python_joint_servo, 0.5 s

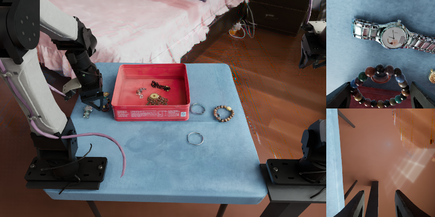R joints -10 67 63 -66 -3 -10, 243 -345 193, 32 0 -95, -1 -100 0, 32. L joints -2 90 48 -46 8 -106, 250 281 45, 3 -13 -99, 97 25 -1, 61. Camera -314 47 557, 72 3 -70, 2 -100 -1
right.servo_j([-0.180, 1.177, 1.092, -1.161, -0.059, -0.169])
right.gripper.move(0.032)
left.servo_j([-0.027, 1.575, 0.845, -0.811, 0.133, -1.856])
left.gripper.move(0.061)

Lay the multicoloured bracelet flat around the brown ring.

right.gripper.move(0.033)
left.servo_j([-0.019, 1.563, 0.844, -0.807, 0.140, -1.847])
left.gripper.move(0.060)
